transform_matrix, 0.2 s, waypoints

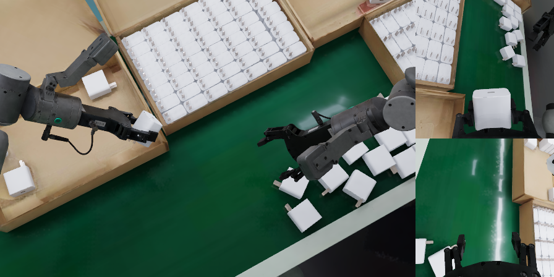R 352 -120 166, -5 73 -69, 81 43 40, 70. L 444 117 177, -13 -78 -61, -73 -35 59, 50. Camera 124 46 1097, 29 -5 -96, -16 -99 0
right matrix: -0.585 0.810 -0.047 0.352 0.536 0.430 0.727 -0.120 0.609 0.400 -0.685 0.166; gripper: 0.070
left matrix: 0.676 -0.726 -0.128 0.444 -0.522 -0.348 -0.779 0.117 0.521 0.593 -0.614 0.177; gripper: 0.050

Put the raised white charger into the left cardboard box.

right matrix: -0.661 0.747 -0.064 0.347 0.603 0.581 0.546 -0.139 0.446 0.322 -0.835 0.151
left matrix: 0.570 -0.815 -0.104 0.466 -0.672 -0.389 -0.630 0.131 0.473 0.429 -0.769 0.167; gripper: 0.009
